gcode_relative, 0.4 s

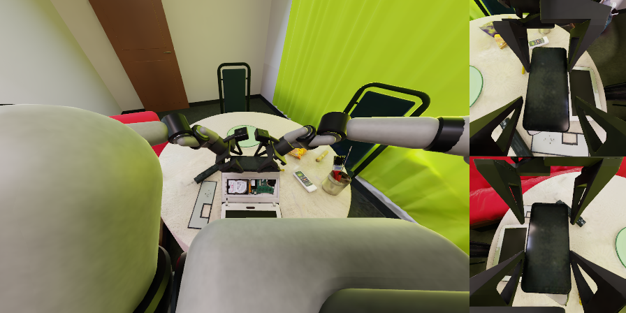R 396 -24 227, 0 68 -74, 100 0 0, 77. L 396 45 232, -1 -69 -73, -100 0 1, 89. Base. Camera 61 61 602, 70 1 -71, 0 -100 -1

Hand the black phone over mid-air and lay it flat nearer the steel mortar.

T1 G91 G1 X0.1 Y1.1 Z1.4 A0.2 B-0.1 C0.0 S36.6
T2 G91 G1 X0.3 Y27.4 Z37.1 A0.1 B0.2 C0.0 S90.0
